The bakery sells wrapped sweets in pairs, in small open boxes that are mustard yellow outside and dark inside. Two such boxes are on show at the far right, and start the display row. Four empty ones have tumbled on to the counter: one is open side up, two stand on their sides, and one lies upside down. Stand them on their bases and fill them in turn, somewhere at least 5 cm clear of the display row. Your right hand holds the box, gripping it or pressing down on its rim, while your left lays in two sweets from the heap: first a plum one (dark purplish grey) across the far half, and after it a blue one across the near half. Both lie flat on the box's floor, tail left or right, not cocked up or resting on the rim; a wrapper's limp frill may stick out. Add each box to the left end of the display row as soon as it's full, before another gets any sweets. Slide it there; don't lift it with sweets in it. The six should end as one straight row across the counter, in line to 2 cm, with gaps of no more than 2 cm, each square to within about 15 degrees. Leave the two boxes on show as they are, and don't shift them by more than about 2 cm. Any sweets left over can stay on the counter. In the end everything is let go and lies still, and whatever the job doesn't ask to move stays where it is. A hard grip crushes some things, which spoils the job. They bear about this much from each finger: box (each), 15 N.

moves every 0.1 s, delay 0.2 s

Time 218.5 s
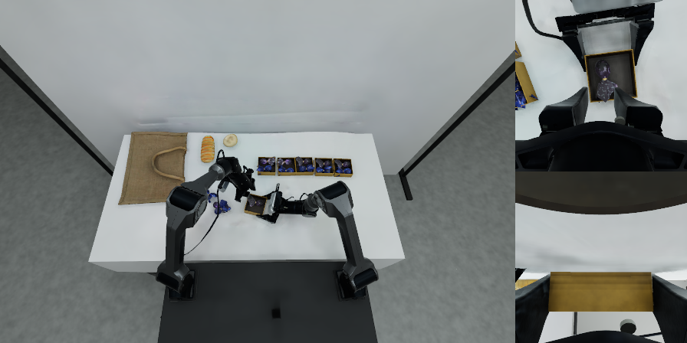C560 R506776365416549521476500403085 L497756372535594493464506407032

L499501498
hold
hold
hold
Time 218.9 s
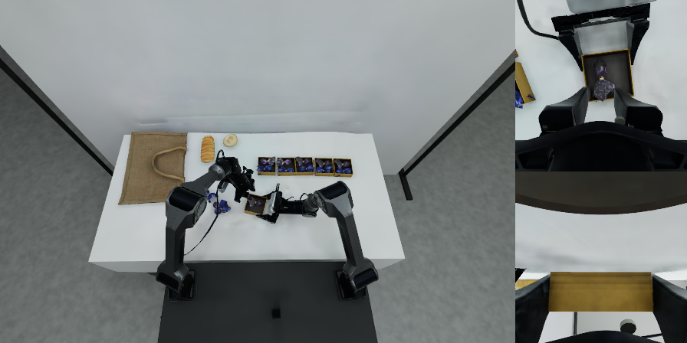C560 R506776365416549521476500403085 L496756371534594492464505407032

hold
L492501504501503501505
L484503506502505503505
L471505510504509505511
L462506513505512506509
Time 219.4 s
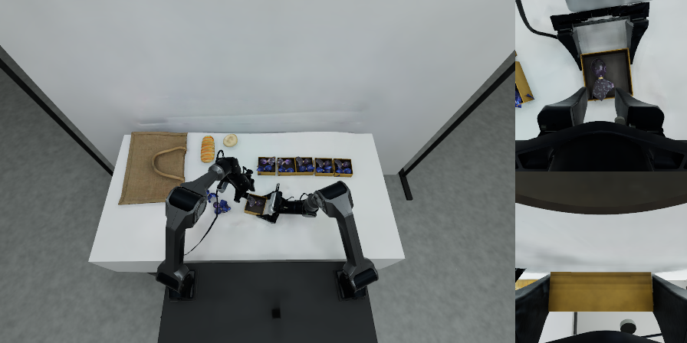C560 R506776365416549521476500403085 L496756371534594491464504407034

L463507512505512506505
L461507511504513507507
L460507511504513507506
L461507510503513507500
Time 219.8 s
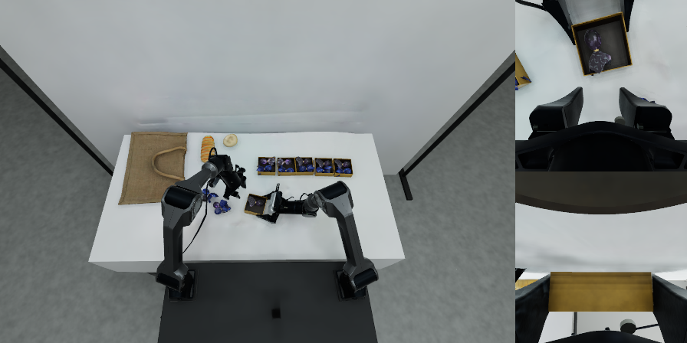C560 R506776365416549521476500403085 L485757374527596493455506411045

L459508511504513508500
L458509512504514508500
L460509512504513508500
L460510512504514507500
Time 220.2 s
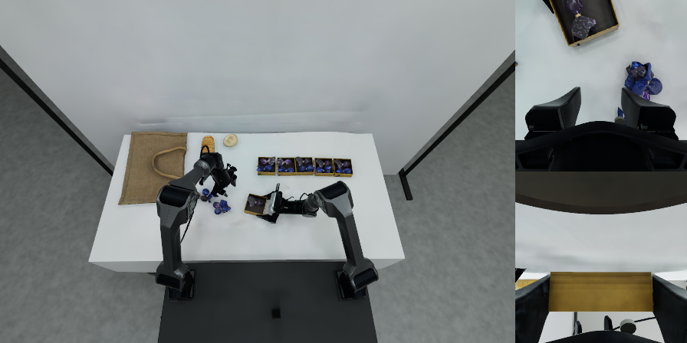C560 R506776365416549521476500403085 L471759378518598494442506419050

L461511512504513507500
L463511511504513507500
L473510508502509505500
L478509507502508504500
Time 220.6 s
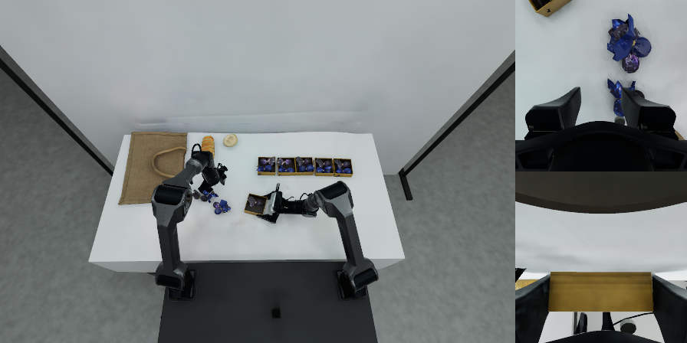C560 R506776365416549521476500403085 L459760380511599496432504427050

L481508506501507504500
L482508507502507504500
L484508506502506503500
L486507506502505503500
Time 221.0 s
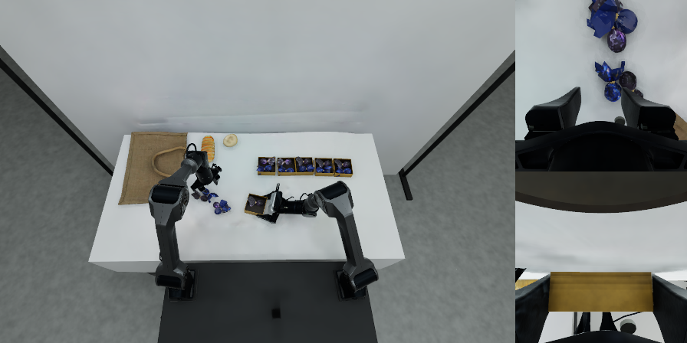C560 R506776365416549521476500403085 L450761382504600497425501434050

L488507505501505502500
L489507504501504502500
L490507504501504502500
L490507504501504502500
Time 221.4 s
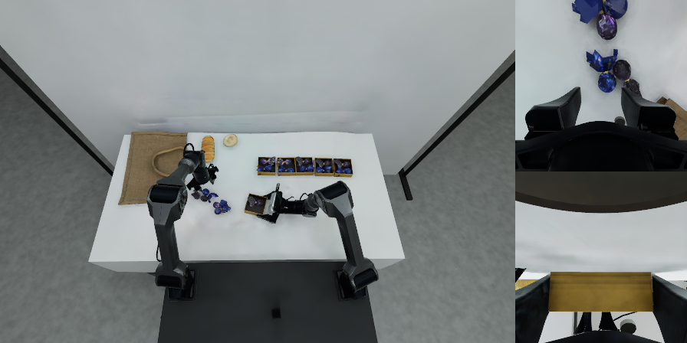C560 R506776365416549521476500403085 L446762383502600499422500438050

L492507503500504502500
L495507502
L497506502
L499505502
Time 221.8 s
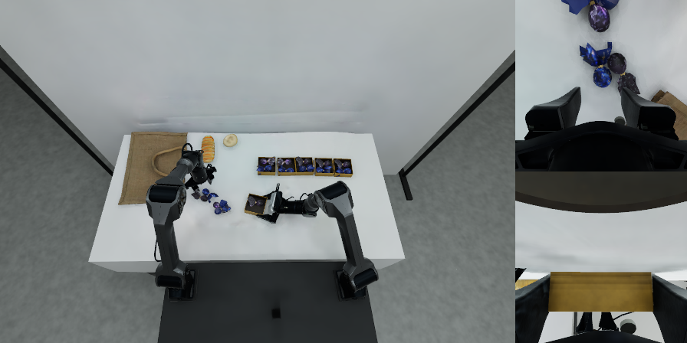C560 R506776365416549521476500403085 L444762384500600499420499440050

L499504502
L499503503
L499502503
L499500503
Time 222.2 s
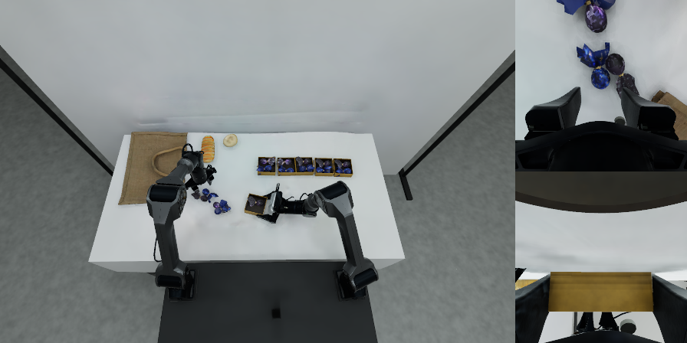C560 R506776365416549521476500403085 L443764384499600498419498441050

L500499503
L501499502
hold
hold
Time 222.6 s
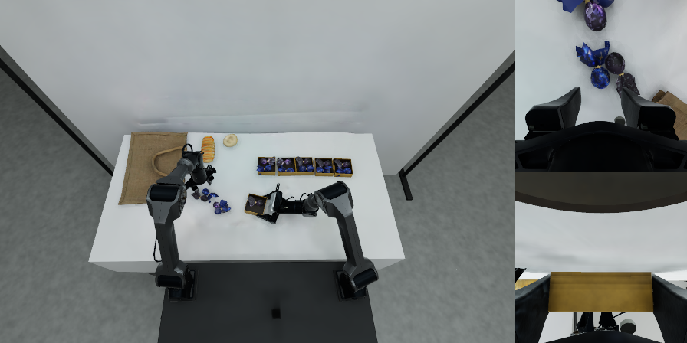C560 R506776365416549521476500403085 L443764384499600499419498441050

hold
L500509501500498499487
L500519501500497499487
L499530500500497500493
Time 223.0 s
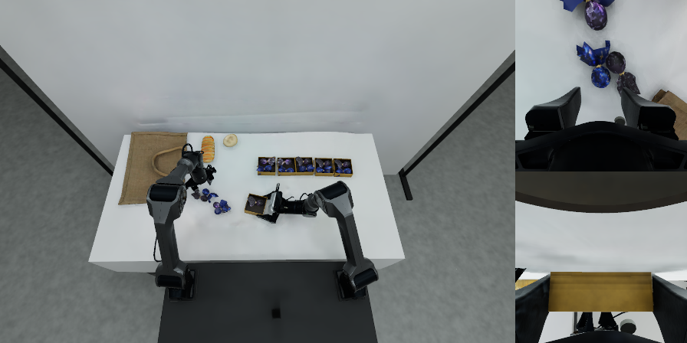C560 R506776365416549521476500403085 L443764384499600499419499441050

L500537498
L500533496
L499527495
L499516495
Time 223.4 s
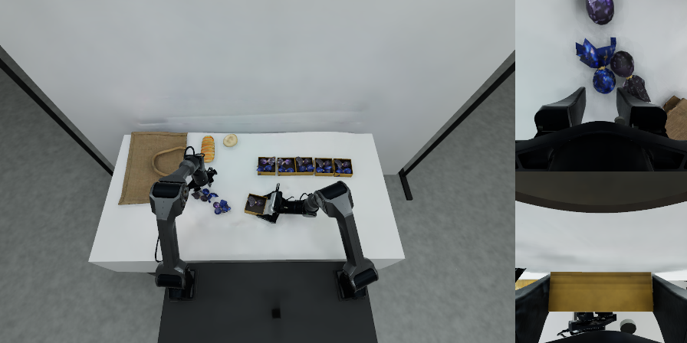C560 R506776365416549521476500403085 L443773386499600500420500440038

L499508495
L499504494499498500483
L499503494499498500482
L499503494498498500491
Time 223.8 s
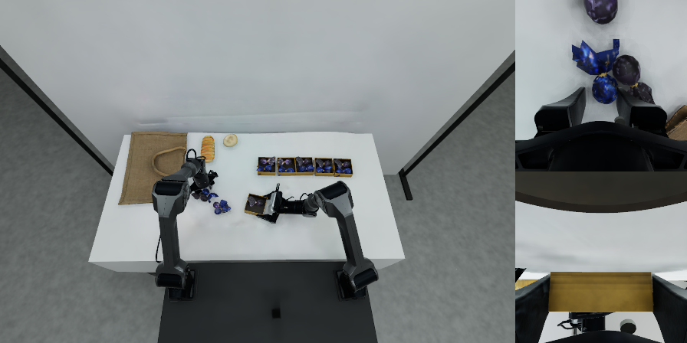C560 R506776365416549521476500403085 L443777386499600501420500440034

L499502494
L499502494
L499502495
L500493496499500500506
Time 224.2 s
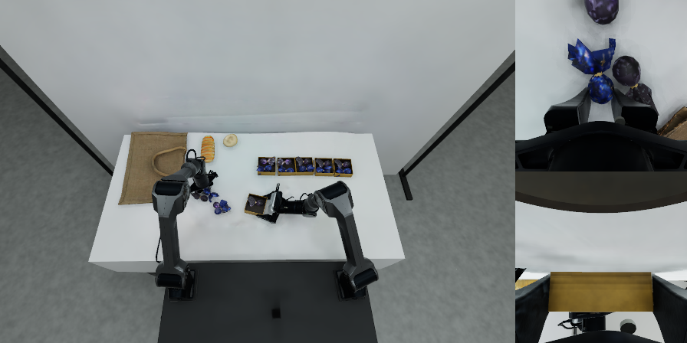C560 R506776365416549521476500403085 L443778386499600501421500439025

L500484497
L504467497500498500500
L509450500501495499500
L517446500502491499500
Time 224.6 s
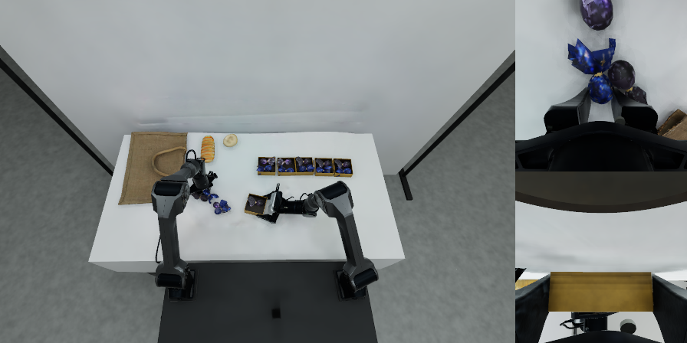C560 R506776365416549521476500403085 L443776384499600499421499439025

L523450499502489499500
L522461501502490499500
L518469502502492499500
L511479505502495499500
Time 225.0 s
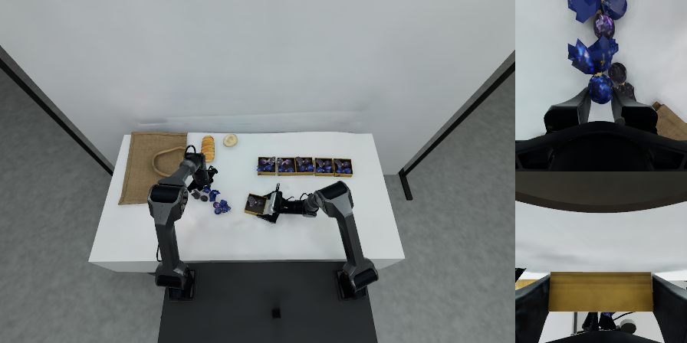C560 R506776365416549521476500403085 L446763382499600498427497431025

L508485506503498499500
L506488507503499499500
L506489507503500499500
L506489507503500499500
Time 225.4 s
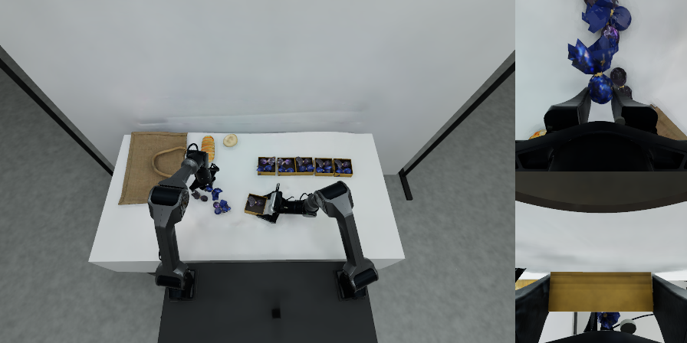C560 R506776365416549521476500403085 L448759381498600497431497427025

L506489507503501499500
L504491507503501499500
L503494505
L502497502
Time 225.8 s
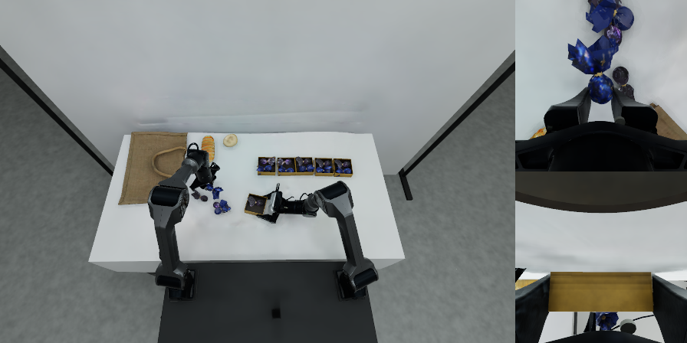C560 R506776365416549521476500403085 L449757382498600499431498427025

hold
hold
hold
hold
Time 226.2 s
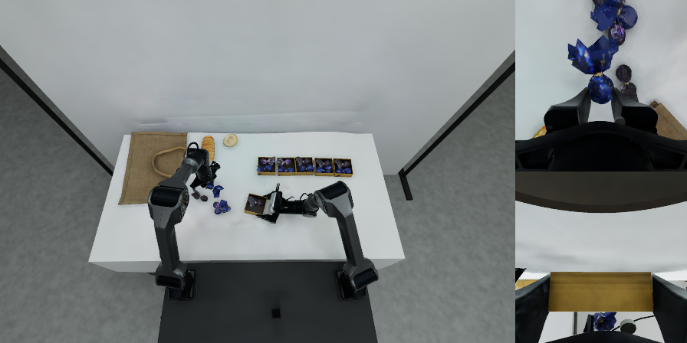C560 R506776365416549521476500403085 L450756383499600500431499427025

L510502497500497500500
L521504493500495501500
L532507489501492502500
L537510485501491502500
L538512483501490503500
L524509488501493503500
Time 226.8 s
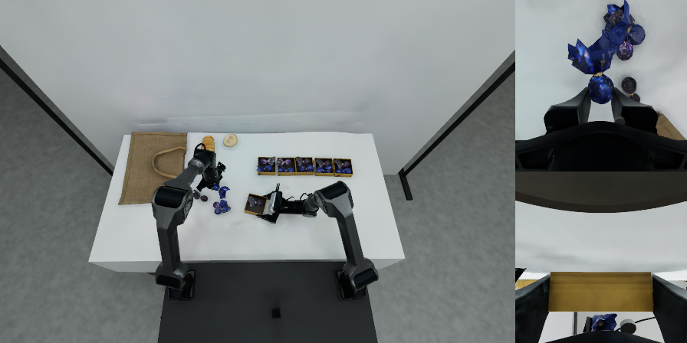C560 R506776365416549521476500403085 L458757381499600500435499424025

L523510488501493503500
L525512487500492503500
L532514484500490503500
L524513486500492503500
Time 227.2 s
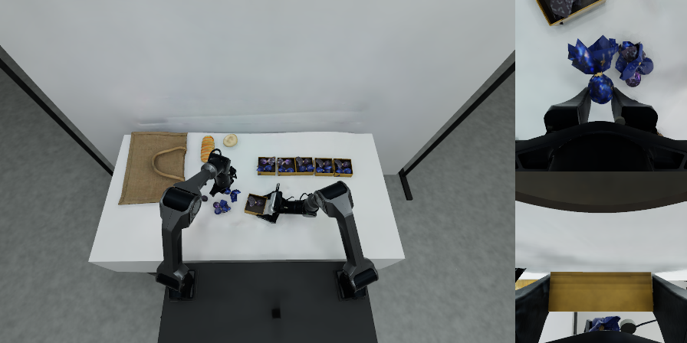C560 R506776365416549521476500403085 L469758377496600501441499419025

L525514487500492503500
L528514488501492503500
L534515486501491504500
L526511490501493503500
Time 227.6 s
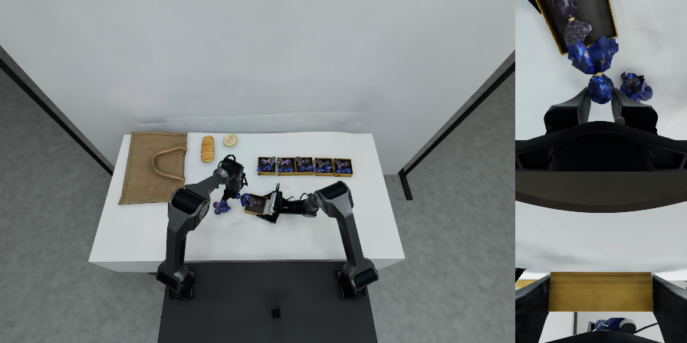C560 R506776365416549521476500403085 L478760373494600501448498415025

L523517491501493503500
L521525490501493503500
L519526491501493503500
L512530494501496502500
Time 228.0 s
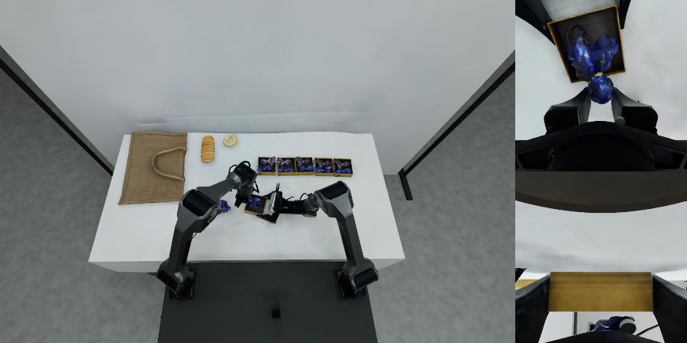C560 R506776365416549521476500403085 L489762369493600502455499411025

L504533499
L499530502
L496526501
L495518500
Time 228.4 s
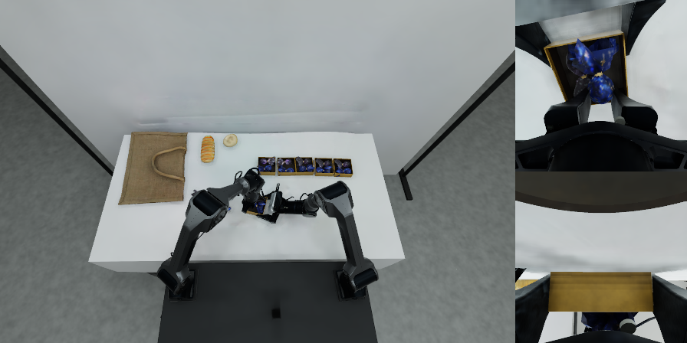C560 R506776365416549521476500403085 L495771367491600503460499408025

L495512499
L494511498499500502514
L494511498499500503508
L494512498
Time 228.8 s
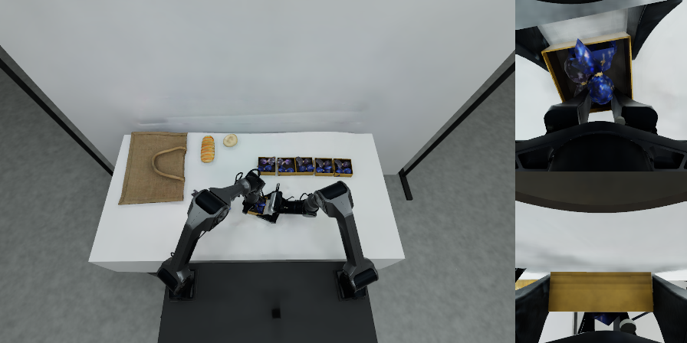C560 R506776365416549521476500403085 L495774367491600503460500408028

L494512498
L494512498
L494511498
L494510497
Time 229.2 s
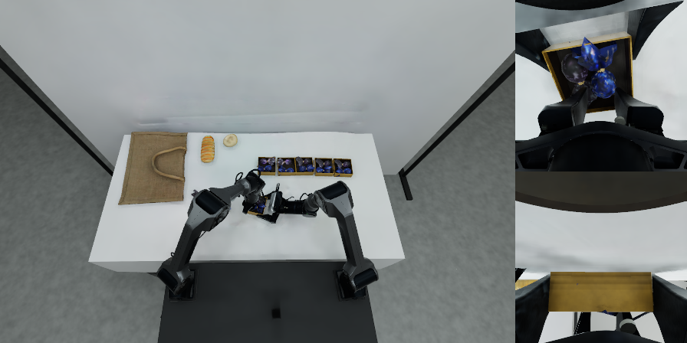C560 R506776365416549521476500403085 L495774367491600504460500408033

L494499499
L495488500
L486469501498503501500
L477451502499506501500
L467444502500509500500
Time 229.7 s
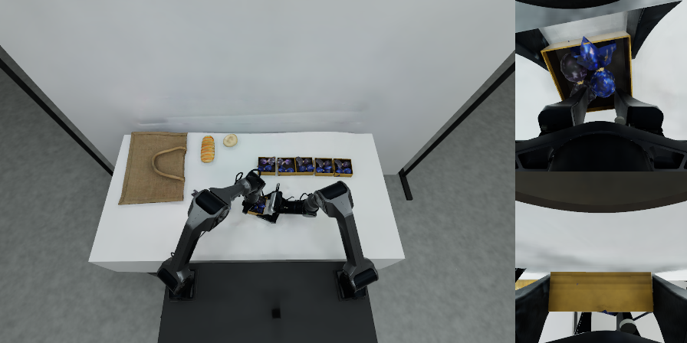C560 R506776365416549521476500403085 L495773367490599503460499409033

L458449499499511501500
L464464496499510501500
L472475495499508501500
L484486495499505501500
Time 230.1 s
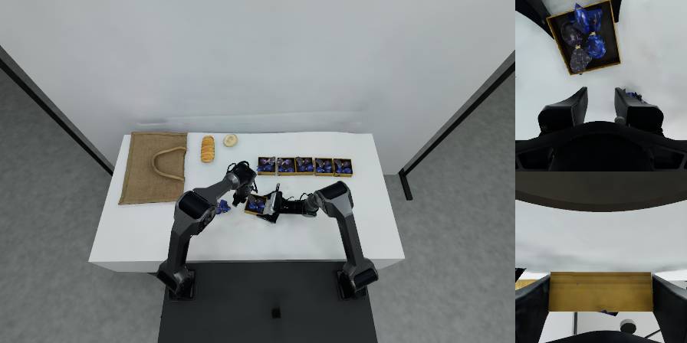C560 R506776365416549521476500403085 L485757369491599505452500413033

L491492496
L495495496
L496496496
L496496497
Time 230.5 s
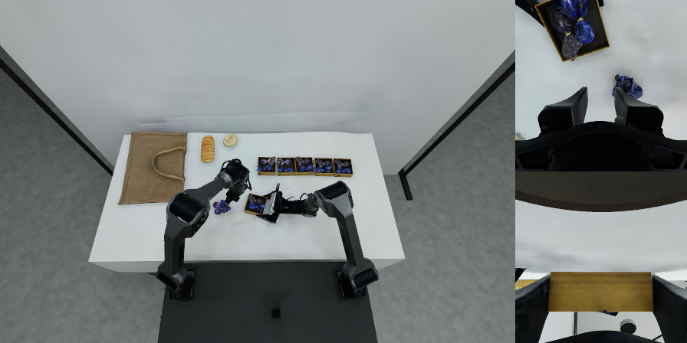C560 R506776365416549521476500403085 L481753368491599505447499415033

L497497498
L498498499
hold
hold
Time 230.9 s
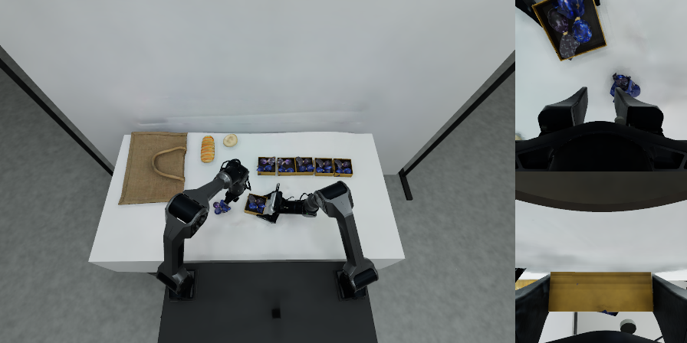C560 R506776365416549521476500403085 L480752367490599504447499415033

hold
hold
R500500500500500500515
R500500500500500500515
R500501500500500500508
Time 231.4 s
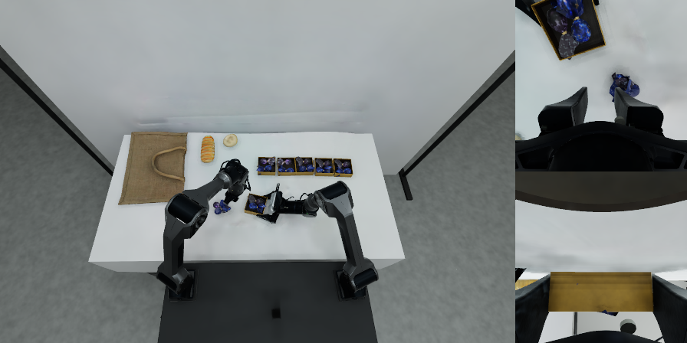C560 R506776365416549521476500403088 L480752367490599504447498415033

R500500500
R500500499
R500501499
R499500499 L501501500501503500509
R499500499 L503503499502507501509
R500490499 L507506499504514501525
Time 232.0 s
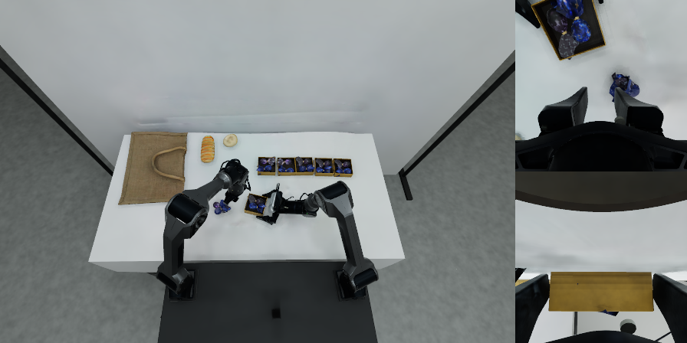C560 R506776365416549521476500403099 L480752367490599504447498416035

R499480499 L512507499507519502521
R503473502504502496500 L515508500508522501526
R506472505508505491500 L516507500508523501518
R512479505510507486500 L516507500508524501522
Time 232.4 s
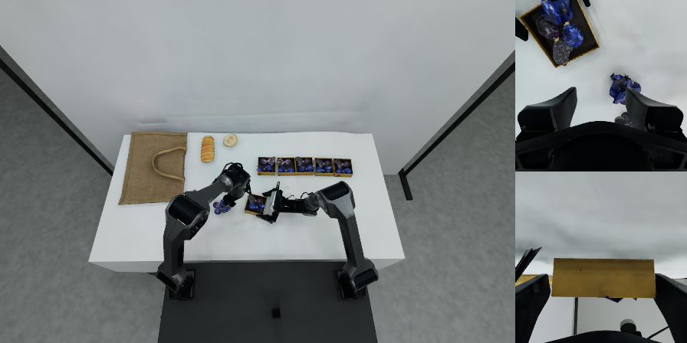C560 R506772366416549523475502403099 L481754365488599508435498424065

R514485505512508484500 L516507499508524502514
R519490503511508482500 L516507499508524501514
R522492500510508481500 L517507498508524501508
R527493498509508480500 L517506499508525501500
